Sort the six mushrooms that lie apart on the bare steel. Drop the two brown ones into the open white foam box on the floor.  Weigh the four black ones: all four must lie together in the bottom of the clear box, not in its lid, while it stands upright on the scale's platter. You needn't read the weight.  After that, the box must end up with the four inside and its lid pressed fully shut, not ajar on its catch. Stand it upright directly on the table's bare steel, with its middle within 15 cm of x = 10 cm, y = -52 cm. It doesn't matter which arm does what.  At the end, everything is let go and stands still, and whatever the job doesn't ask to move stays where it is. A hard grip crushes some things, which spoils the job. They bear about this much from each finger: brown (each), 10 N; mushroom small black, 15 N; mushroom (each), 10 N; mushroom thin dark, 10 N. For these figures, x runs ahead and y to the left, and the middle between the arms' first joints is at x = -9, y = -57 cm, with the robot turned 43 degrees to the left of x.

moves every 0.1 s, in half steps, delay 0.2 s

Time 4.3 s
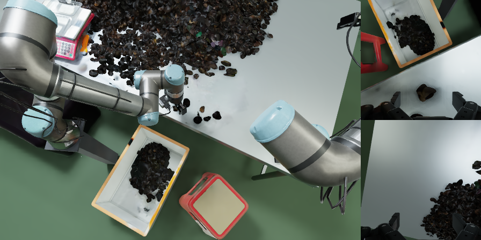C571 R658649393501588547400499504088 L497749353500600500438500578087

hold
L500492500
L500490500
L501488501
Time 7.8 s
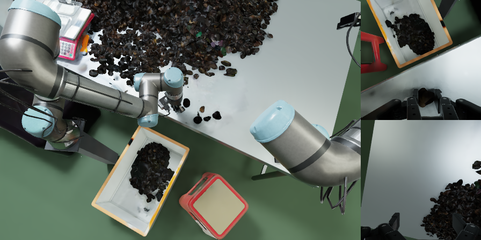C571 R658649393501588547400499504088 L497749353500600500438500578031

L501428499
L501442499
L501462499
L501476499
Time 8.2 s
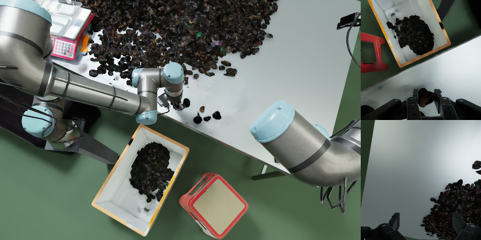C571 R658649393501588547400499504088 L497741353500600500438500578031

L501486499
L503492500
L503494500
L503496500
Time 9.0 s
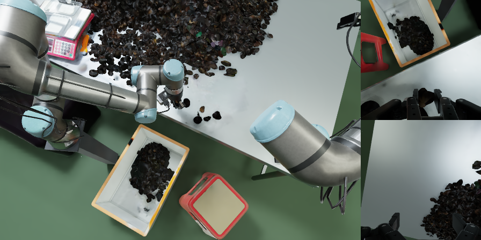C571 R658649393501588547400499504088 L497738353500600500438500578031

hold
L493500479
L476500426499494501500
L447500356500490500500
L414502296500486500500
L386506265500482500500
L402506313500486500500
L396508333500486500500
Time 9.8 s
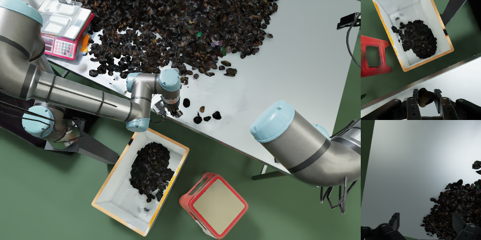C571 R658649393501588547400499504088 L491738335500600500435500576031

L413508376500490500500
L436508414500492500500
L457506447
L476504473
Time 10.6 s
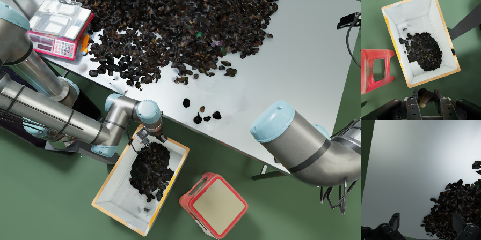C571 R658649393501588547400499504088 L476739312500600500430500571031

hold
hold
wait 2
L500500500500500500512
L500500500500500500512
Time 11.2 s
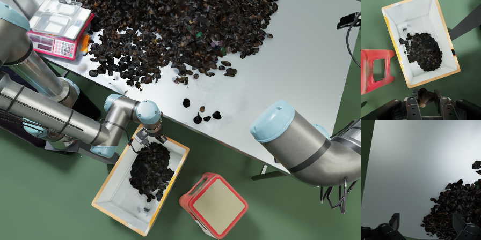C571 R658649393501588547400499504088 L476739312500600500430500571031

L500500500500500500512
L500500500500500500512
hold
hold
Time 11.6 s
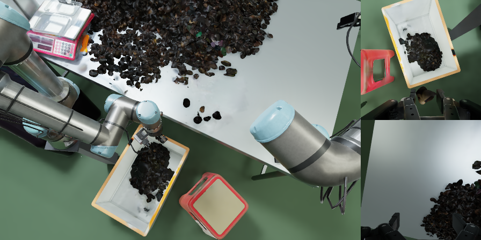C571 R658649393501588547400499504088 L476739312500600500430500571043

hold
hold
hold
hold
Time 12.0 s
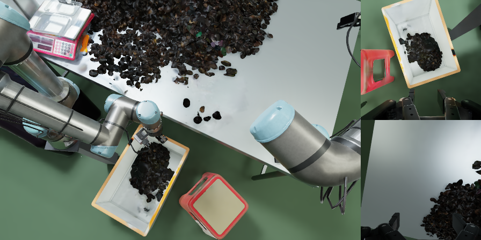C571 R658649393501588547400499504088 L476739312500600500430500571043

hold
L511498503
L539494512
L580488528500496500500
L628484549
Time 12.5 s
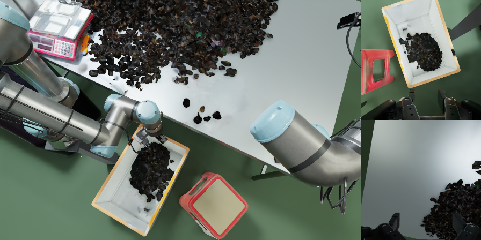C571 R658649393501588547400499504088 L477739312500600500430500571043

L670484575500492500500
L704488603500490500500
L720494632500488500500
L671498610500490500500
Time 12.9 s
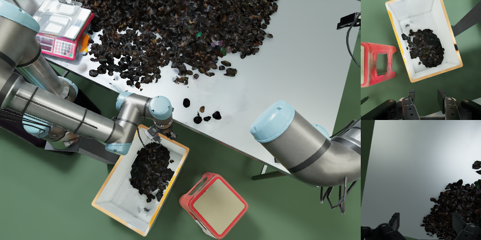C571 R658649393501588547400499504088 L496737320500600500428500569043

L668504627500490500500
L655512637500490500500
L649516648500492500500
L631518643500492500500
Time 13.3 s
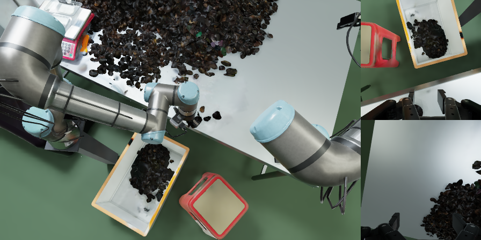C571 R658649393501588547400499504088 L515737333500600500425500566043

L600518617499494501500
L565514582
L536510549
L519506526
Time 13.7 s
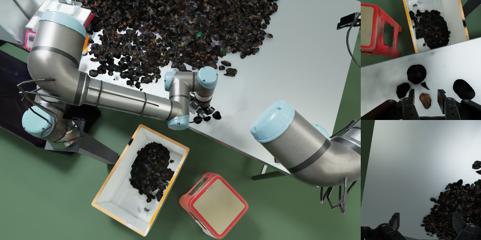C571 R658649393501588547400499504088 L530739348500600500423500564043

L508502511
L503502506
hold
hold
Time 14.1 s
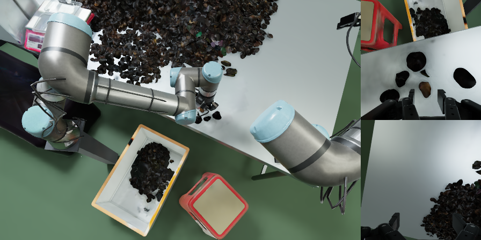C571 R658649393501588547400499504088 L532739351500600500423500563043

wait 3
L501524499
L503568500
L503590500
L500582500
L500558500
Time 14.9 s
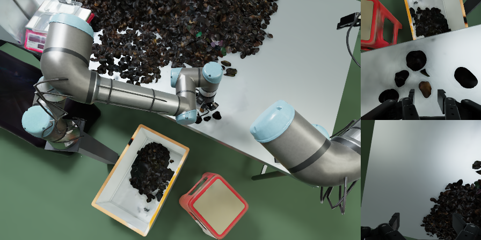C571 R658649393501588547400499504088 L533745352500600499423500563043

L499534499
L499518499
L497510500
L499506499
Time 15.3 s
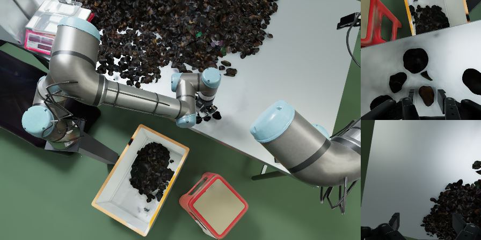C571 R658649393501588547400499504088 L533750352500600499423500563043

L500502500
L500500500
hold
hold
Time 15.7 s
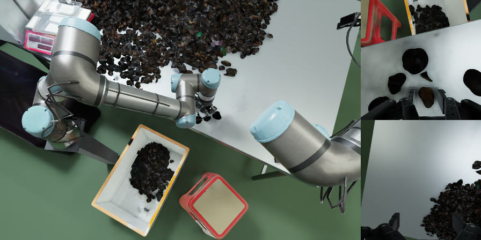C571 R658649393501588547400499504088 L533751352500600499423500563043

L500498500501500499478
L500498500501500499478
L500498500500500500478
hold
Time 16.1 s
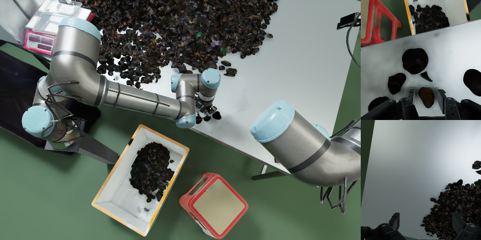C571 R658649393501588547400499504088 L533751352500600500423500563043

L500496500500500500490
hold
L501470499
L501444499
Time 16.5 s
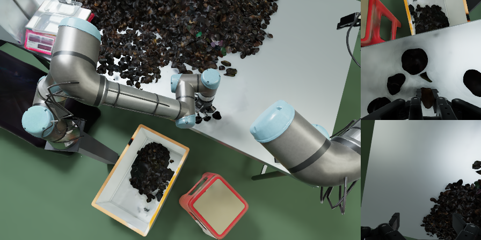C571 R658649393501588547400499504088 L532751352500600500423500563021

L501428499
L501420499
L500432500
L500446500
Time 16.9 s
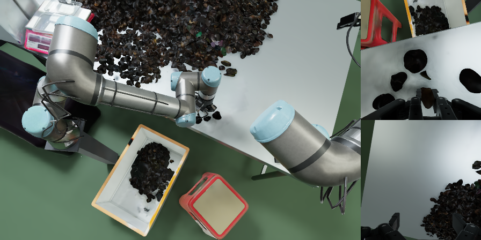C571 R658649393501588547400499504088 L533743352500600500423500563021

L500466500
L500480500
L500490500
L500496500
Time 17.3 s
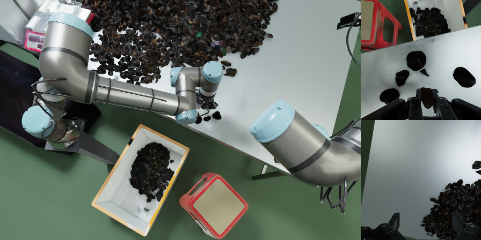C571 R658649393501588547400499504088 L533738352500600500423500563021

hold
hold
hold
hold
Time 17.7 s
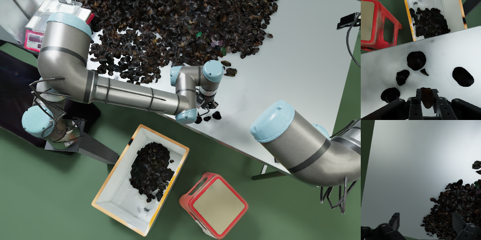C571 R658649393501588547400499504088 L533738352500600500423500563021

L494502491500502500500
L475498466500508500500
L446494430500516500500
L408492391500528500500
L369490359500536500500
L333494339500544500500
L303498334500550500500
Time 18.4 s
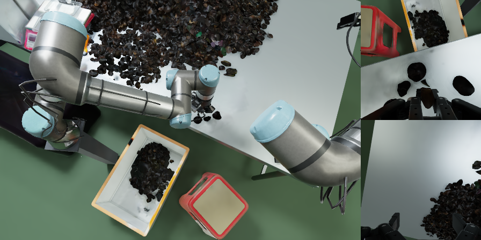C571 R658649393501588547400499504088 L526737342500600500428500569021

L339502375500540500500
L328508386500540500500
L323514401500540500500
L316520411500540500500
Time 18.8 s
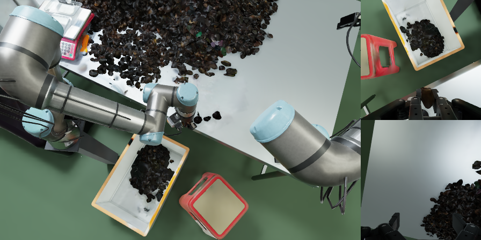C571 R658649393501588547400499504088 L505736324500600500442500581021

L329522427500536500500
L362520447500530500500
L407516468500520500500
L444510482500512500500
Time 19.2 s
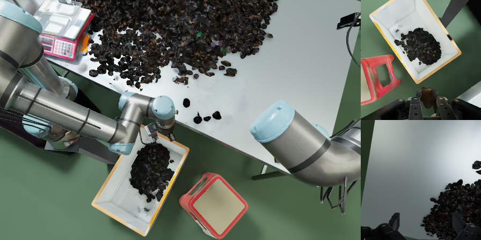C571 R658649393501588547400499504088 L484738314500600500455500589021

L469506491500506500500
L485504496
L492502500
L494502500
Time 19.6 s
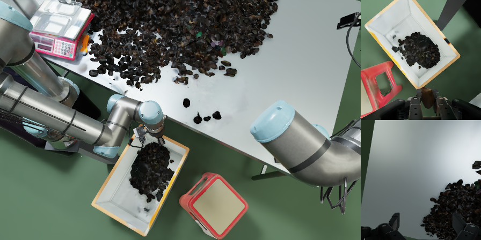C571 R658649393501588547400499504088 L478739311500600500460500591021

hold
hold
hold
hold
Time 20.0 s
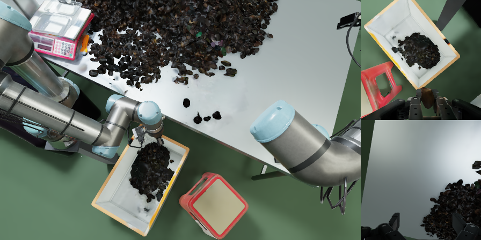C571 R658649393501588547400499504088 L477739311500600500460500592021

hold
L503500500500500500536
L503498500500500500536
L503500500500500500536
L503498500500500500536
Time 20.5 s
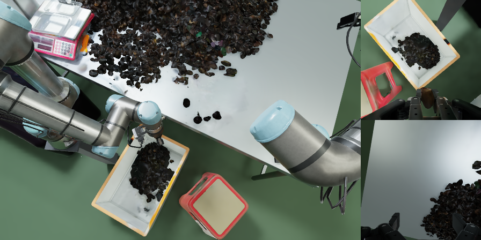C571 R658649393501588547400499504088 L477739311500600500460500592021

L501500501500500500524
L500500500501500501508
hold
hold
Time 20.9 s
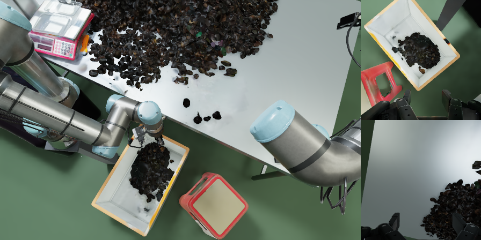C571 R658649393501588547400499504088 L477739311500600500460500592057

hold
hold
hold
hold
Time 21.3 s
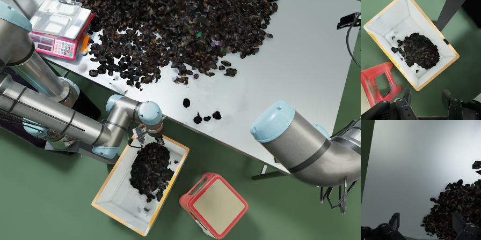C571 R658649393501588547400499504088 L477739311500600500460499592057

hold
L507498502
L531494503499504499500
L565490507499510499500
L606484514500516500500
L645480523500522500500
L682478535500528500500
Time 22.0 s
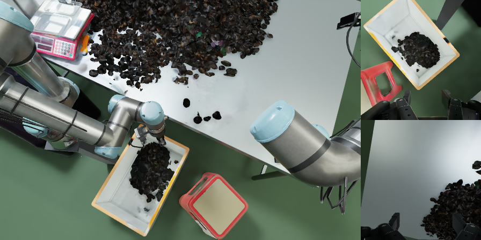C571 R658649393501588547400499504088 L482738312500600500462500593057

L709482551500534500500
L727486570500538500500
L734494585500540500500
L730502602500540500500
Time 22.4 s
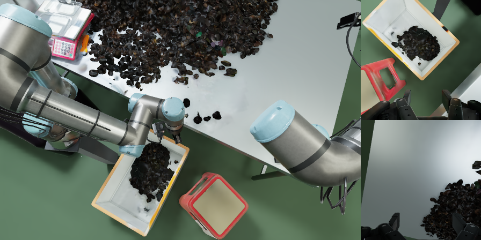C571 R658649393501588547400499504088 L504736316500600500474500596057

L719510614500540500500
L699518622500538500500
L676524621500536500500
L648526615500532500500
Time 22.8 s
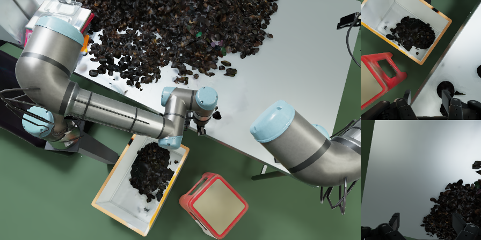C571 R658649393501588547400499504088 L532736327500600500490500600057

L617524601500526500500
L582520579500518500500
L552514553500512500500
L528510532500506500500
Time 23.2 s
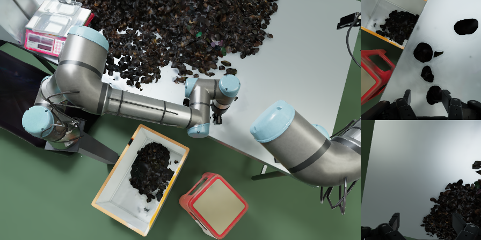C571 R658649393501588547400499504088 L550739341500600500503500600057

L514506517
L506504509
L503502506
L501500504
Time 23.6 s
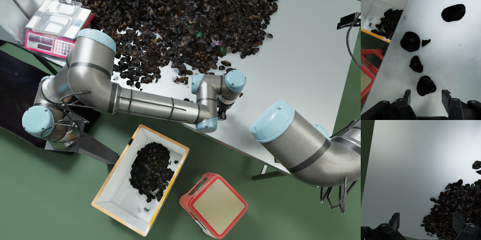C571 R658649393501588547400499504088 L553740343500600500505500600057

hold
hold
hold
hold
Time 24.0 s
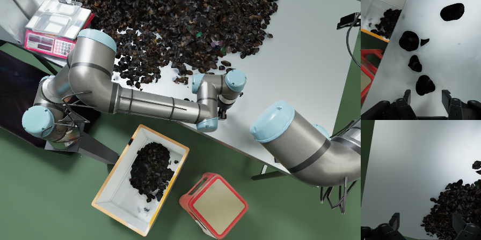C571 R658649393501588547400499504088 L553740344500600500505500600057

hold
L500524500
L501568499
L501590499
L500582500
L500560500
L499536499
L499518499
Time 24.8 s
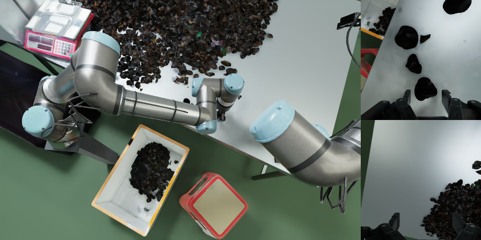C571 R658649393501588547400499504088 L553749344500600500505500600057

L497508500
hold
L500496500
L500494500
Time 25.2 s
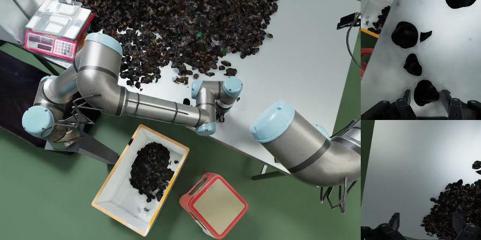C571 R658649393501588547400499504088 L553752344500600500505500600057

L500492500
L500492500
L501492499
L503492500
L503494500
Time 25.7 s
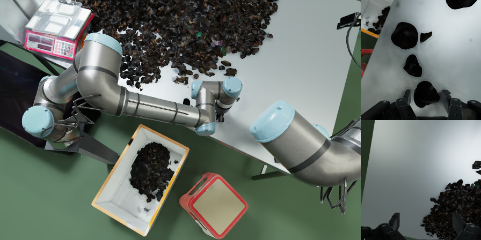C571 R658649393501588547400499504088 L552752344500600500505500600057

hold
hold
hold
hold
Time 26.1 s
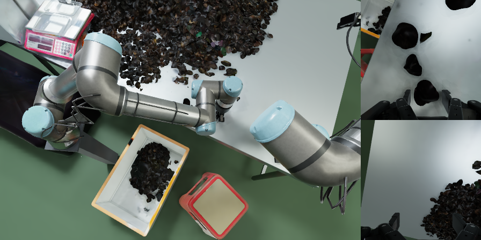C571 R658649393501588547400499504088 L553751344500600500505500600057

hold
L500504500500500500479
L500506500500500500479
L500506500500500500479
L500506500
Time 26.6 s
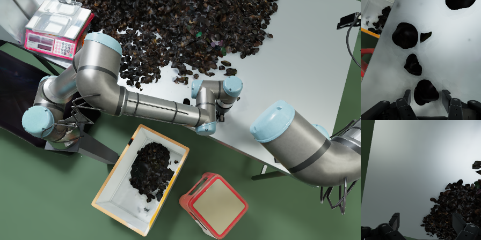C571 R658649393501588547400499504088 L553751344500600500505500600057

L497506500499500501491
L497506500
L496474501
L494440503
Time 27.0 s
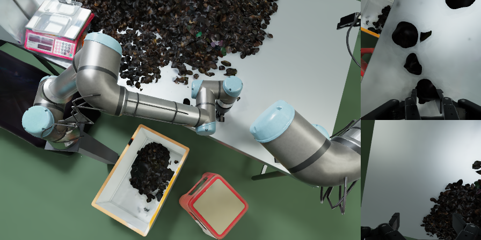C571 R658649393501588547400499504088 L553751344500600500505500600035

L483414508
L476392512
L470394515
L469404517
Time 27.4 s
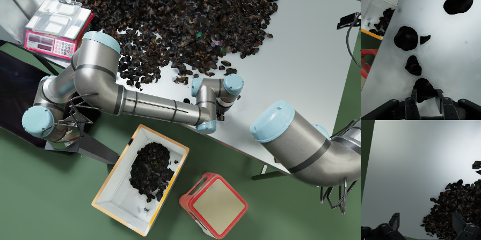C571 R658649393501588547400499504088 L552745345499600500505501600035

L472426514
L477444511
L484462507
L490476504
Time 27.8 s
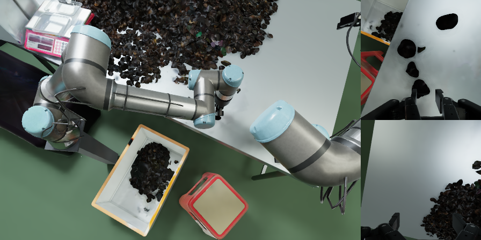C571 R658649393501588547400499504088 L548735346500600499505501600035

L494484503
L499490501
L499494501
hold
